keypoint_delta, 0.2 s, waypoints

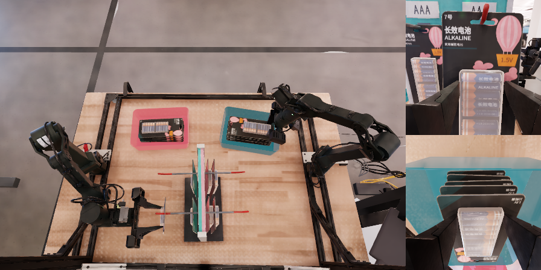R 266 943 469, -34 94 6, -17 0 -99, 50. L -147 800 94, 100 -4 2, 1 -2 -100, 50. Camera 1026, -1 91 42, 100 1 0

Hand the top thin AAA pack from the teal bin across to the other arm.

R500495499494500458508501541 L514506500498492542499490459
